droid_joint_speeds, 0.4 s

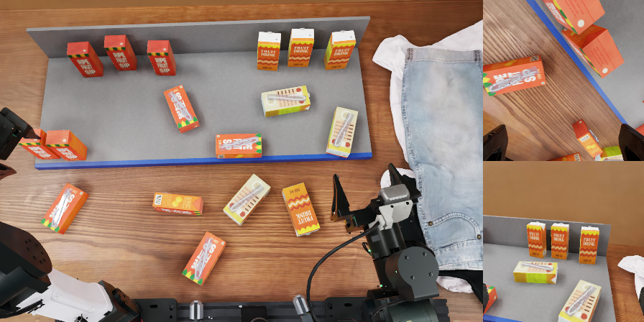R joints 9 -3 0 -4 -2 0, 237 -203 200, 98 19 -2, 19 -98 0, 93. L joints 35 103 99 -86 12 -18, 288 409 202, 12 -18 -98, 79 -57 20, 73. Camera 38 2 901, 31 1 -95, -1 -100 -2

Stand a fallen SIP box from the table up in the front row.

[0.00, 0.00, 0.00, 0.00, 0.00, 0.00, 0.01, 0.64, -0.34, -0.60, 0.10, 0.47, 1.83, 0.21]
